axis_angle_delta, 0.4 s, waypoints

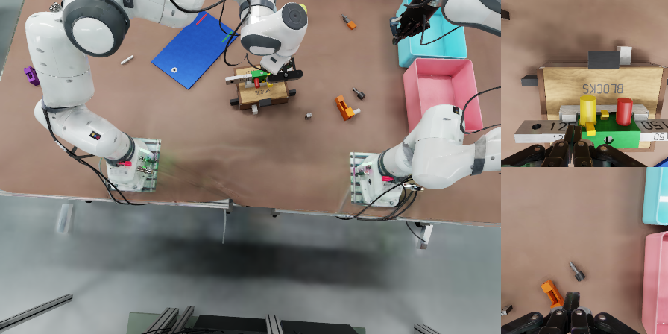R 397 -465 292, 0 0 -100, 0 -100 0, 1. L 333 -55 164, 17 4 -98, -23 97 0, 1. Camera -246 9 1035, 22 1 -98, 6 -100 0

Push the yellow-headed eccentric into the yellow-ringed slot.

right position: 0.0 0.0 0.0; gripper: 0.0
left position: -0.1 -0.5 0.1; rotation: -0.55 0.78 0.30 0.2; gripper: 0.2
